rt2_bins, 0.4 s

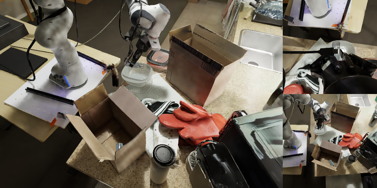R 293 164 158, -41 -23 -88, -16 97 -18, 32. Camera 652 -551 845, -25 59 -77, 92 39 0

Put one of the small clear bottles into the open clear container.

0 128 128 128 128 128 128 255
